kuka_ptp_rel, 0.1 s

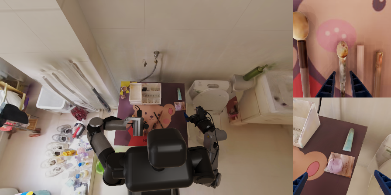R joints 17 -22 -32 -143 122 -72 72, 343 -301 166, 78 25 -57, 29 -96 -2, 101. L joints -64 46 -79 -124 47 82 -4, 291 92 15, 24 -1 -97, -2 -100 0, 20. Camera 36 49 1273, 37 -2 -93, -7 -100 -1

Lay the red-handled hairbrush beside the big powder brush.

L: PTP_REL {A1 -0.23, A2 0.10, A3 0.26, A4 -0.48, A5 0.33, A6 0.36, A7 -0.13}
L: GRIP(26.8)
